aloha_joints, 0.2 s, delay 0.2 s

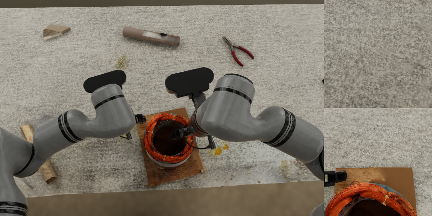R joints 82 78 -116 -84 -95 -101 232, 354 -71 93, 13 8 -99, 28 -96 -4, 66. L joints -73 -92 115 81 120 103 -262, 397 106 17, 20 5 -98, 28 -96 1, 66. Camera 173 -8 758, 35 2 -94, 5 -100 0
[-1.267, -1.609, 2.003, 1.409, 2.097, 1.792, -4.579, 1.00, 1.428, 1.367, -2.030, -1.474, -1.655, -1.758, 4.045, 1.00]

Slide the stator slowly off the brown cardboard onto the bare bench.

[-1.263, -1.613, 2.007, 1.405, 2.102, 1.786, -4.577, 1.00, 1.365, 1.340, -2.027, -1.492, -1.665, -1.741, 3.992, 1.00]
